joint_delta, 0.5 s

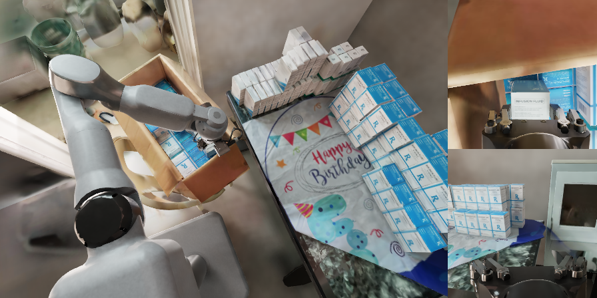R joints -99 63 71 134 36 -34 -25, 419 -331 174, 93 24 -29, 26 -97 2, 88. L joints 151 -3 -96 -119 7 39 69, 264 451 -40, -4 17 -98, -98 -19 0, 56. Camera 194 100 843, 13 33 -93, 93 -37 0

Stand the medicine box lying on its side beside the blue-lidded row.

L486487480487515496542496
